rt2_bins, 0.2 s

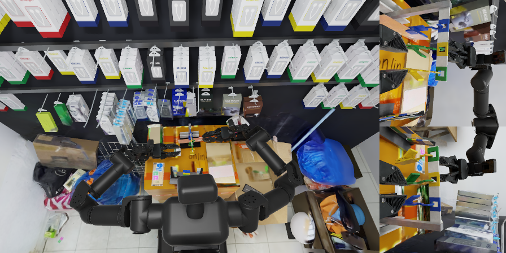R 455 -73 166, -5 95 -31, 100 4 -3, 16. L 379 87 148, 17 -95 -26, -98 -18 0, 30. Camera -81 25 1275, 48 -1 -88, -1 -100 0

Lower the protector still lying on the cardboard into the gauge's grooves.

0 116 119 127 119 128 125 222 128 128 128 128 128 128 182
